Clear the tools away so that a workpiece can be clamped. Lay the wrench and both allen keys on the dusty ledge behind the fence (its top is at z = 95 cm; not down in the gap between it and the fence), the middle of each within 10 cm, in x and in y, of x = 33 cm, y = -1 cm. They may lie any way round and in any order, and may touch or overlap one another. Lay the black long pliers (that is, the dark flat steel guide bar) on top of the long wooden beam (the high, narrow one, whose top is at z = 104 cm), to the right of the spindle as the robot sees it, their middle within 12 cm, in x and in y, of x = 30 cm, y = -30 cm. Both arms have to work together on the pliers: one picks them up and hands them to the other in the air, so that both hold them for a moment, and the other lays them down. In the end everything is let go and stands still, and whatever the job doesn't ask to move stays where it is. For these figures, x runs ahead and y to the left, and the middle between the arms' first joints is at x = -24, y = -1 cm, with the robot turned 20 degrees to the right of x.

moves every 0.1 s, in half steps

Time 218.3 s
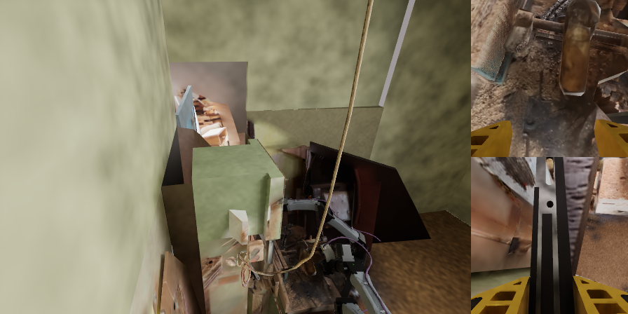C526 R544770550460577550589520541026 L608749441471571564591500541057

R484464566539532512490
R488464561538524513490
R496460563537524512490
R498458566537526512490
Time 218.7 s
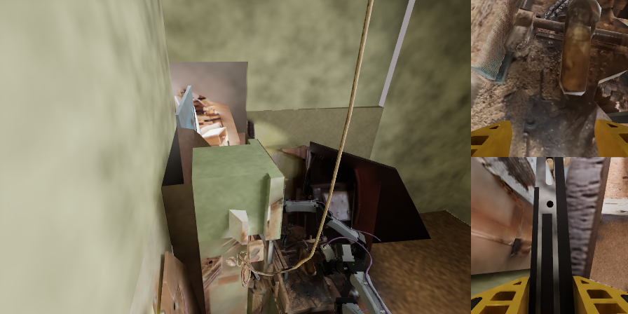C526 R542771549459576550589521540026 L608749441471571564591500541057

R500458565537526512490
R498458566537526512490
R498458566537526512490
R498458566537526512490
R500458565537526512490
R501456562537526512490
R503454558535524510490
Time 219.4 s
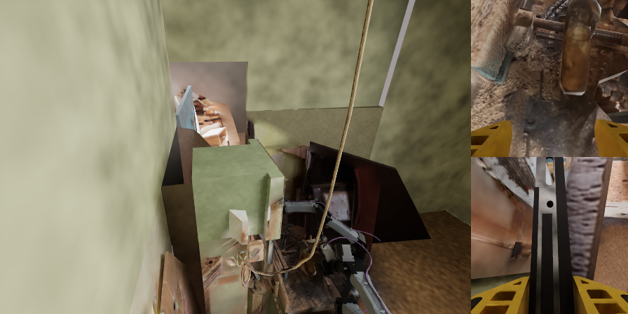C526 R541772550459575552589521540026 L608749441471571564591500541057

R504452553533522509490
R505454547530520509490
R503456541524518508490
R503458534522516507490
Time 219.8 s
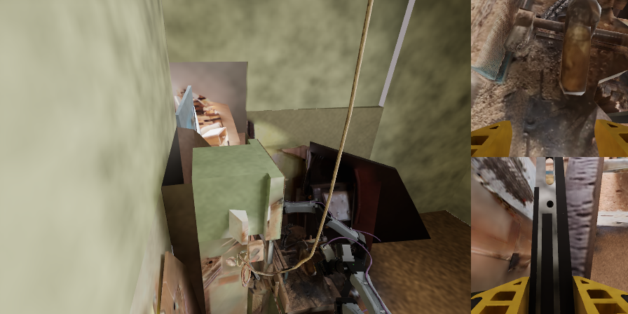C526 R541770553460570559591520537026 L608749441471571564591500541057

R503462527518512505490
R503468519515510504490
R506474516511508502490
R504480509506504501490
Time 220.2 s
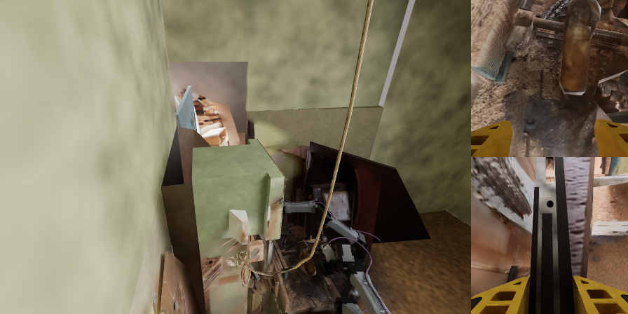C526 R541768556462566565592519534026 L608749441471571564591500541057

R505486504
R502488499
R501488497
R501488497
R502490499
R502490499
R502490499
R501490497
R501490497
R501490497
R501490497
R501490497
R501492497
R502492499
R502492499
R499492498
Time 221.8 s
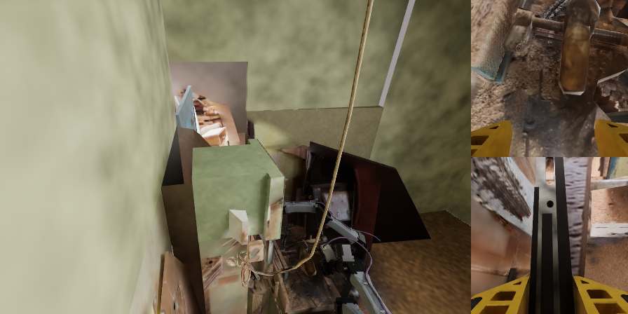C526 R542767557462565566592519534026 L608749441471571564591500541057

R499496498
hold
hold
hold
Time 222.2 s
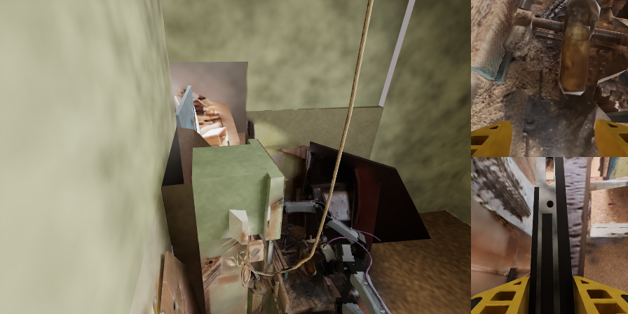C526 R542766557462565566592519534026 L608749441471571564591500541057

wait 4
R497516499499500498490
R499532498499500496490
R500542500498500494490
R502552499497500492490
R503556501497500492490
R503560501496500491490
R503560501496500491490
R502560499496500491490
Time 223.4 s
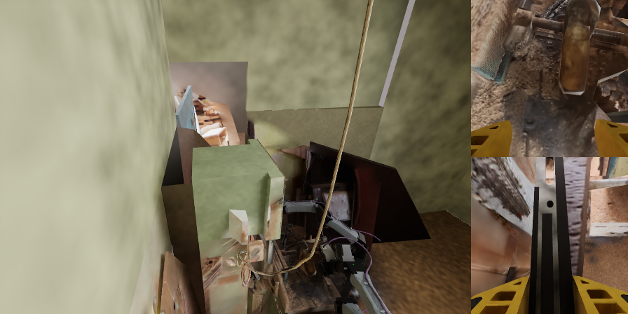C526 R542767556462566565592519534026 L608749441471571564591500541057

R502558499497500492536
R502558499497500492536
R503562498496500491530
R518588491491500479500
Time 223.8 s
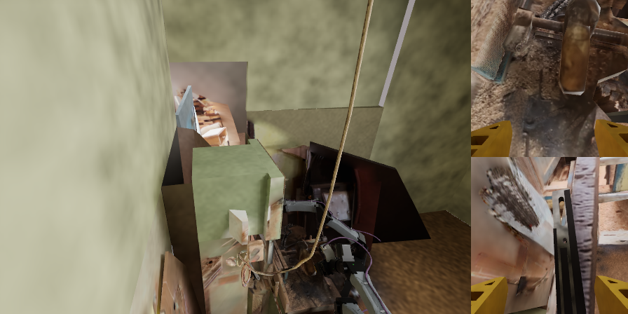C526 R539761558458560568591524535060 L608749441471571564591500541057

R522576490491500479500
R521546491492500484500
R519530492494500487500
R516516492495500489500
R518500491494500492500
R521482491496500493500
R545484492488498486500
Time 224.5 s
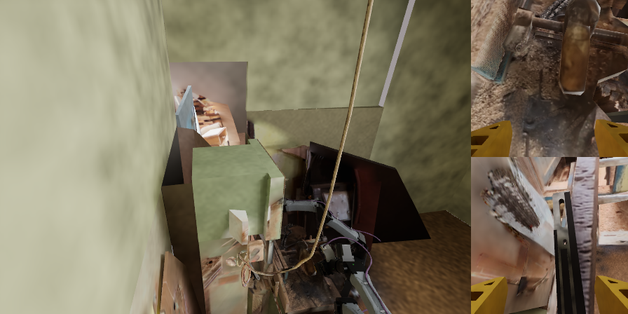C526 R539758558457560568590525535061 L608749441471571564591500541057

R570492490481498479500
R614502484472496466500
R647514479463494455500
R682516470457494447500
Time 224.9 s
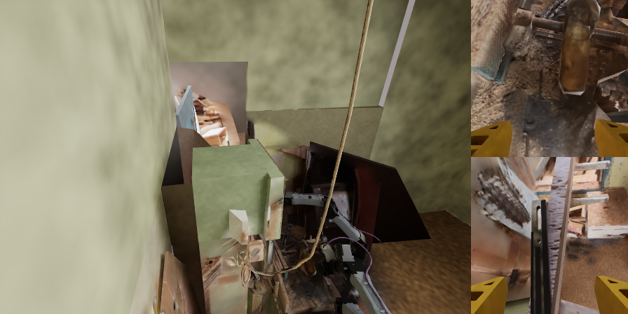C526 R550750558462565566592521533061 L608749441471571564591500541057

R699508459452494446500
R705506450451496448500
R703506447449498452500
R701510445448502458500
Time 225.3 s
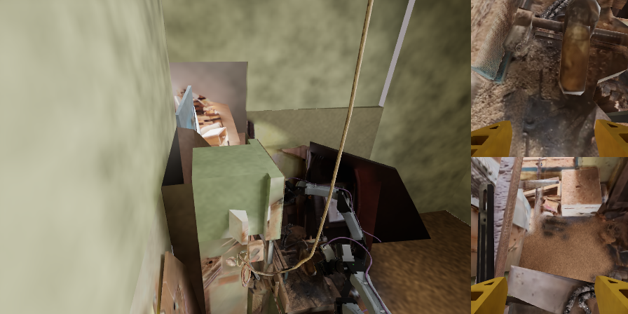C526 R581739557475580555595510528061 L608749441471571564591500541057

R700512444447506461500
R696512441447510463500
R688506440449512467500
R669508443454514471500
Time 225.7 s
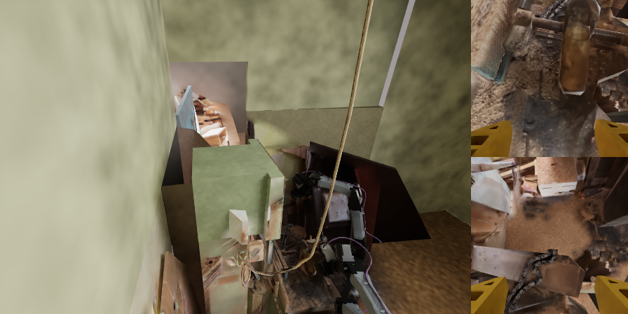C526 R608730556486587546598506519061 L608749441471571564591500541057

R652510447457516476500
R620518453462514479500
R596524460466512482500
R562534463470508484500
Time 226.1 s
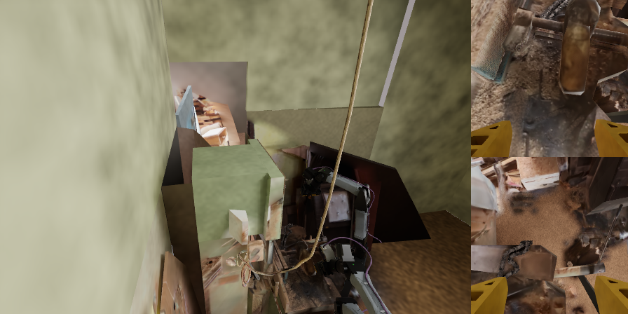C526 R624725556493590543600504509061 L608749441471571564591500541057

R541538468474504486500
R527540468475500488500
R521538467476500489500
R521538467476500489500
R521538467476500489500
R521538467476500489500
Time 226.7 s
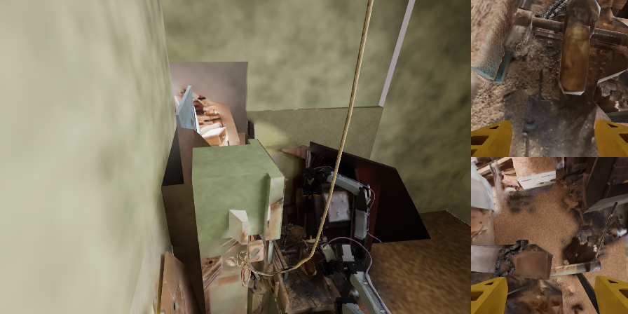C526 R625725556494590542600503508061 L608749441471571564591500541057

R520538465476500489500
R518536469479500490500
R515530476483500492500
R509520484488500493500
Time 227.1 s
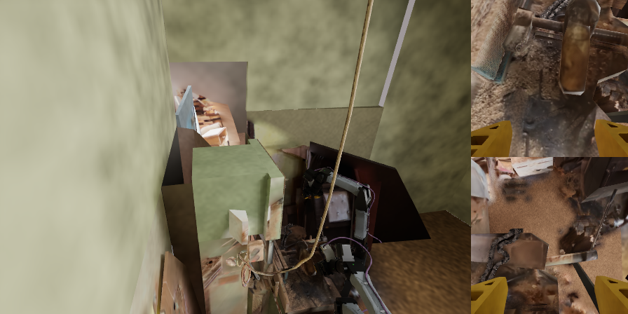C526 R627728553496594535600501508061 L608749441471571564591500541057

R504512492495500496500
R501506497
R498506501
hold
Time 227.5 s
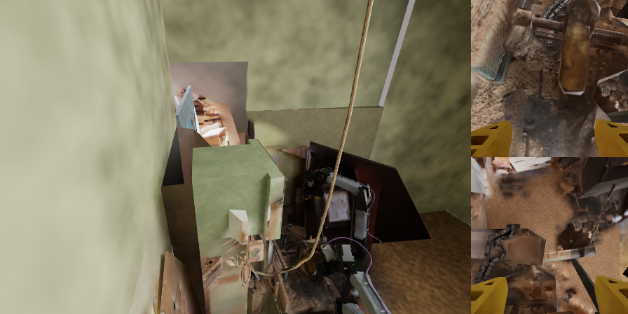C526 R628729552498594533600500508061 L608749441471571564591500541057

hold
hold
hold
hold
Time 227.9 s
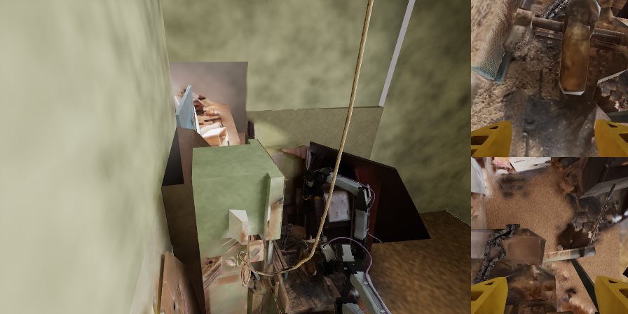C526 R628729552498594533600500508061 L608749441471571564591500541057

hold
hold
hold
hold
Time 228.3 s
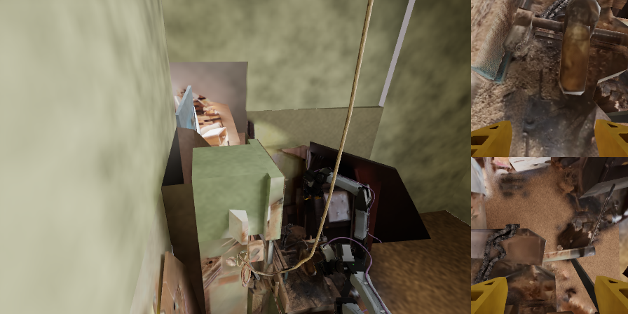C526 R628729552498594533600500508061 L608749441471571564591500541057

hold
hold
hold
hold
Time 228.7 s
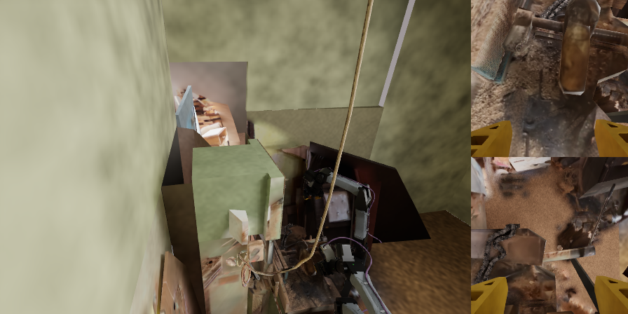C526 R628729552498594533600500508061 L608749441471571564591500541057

done
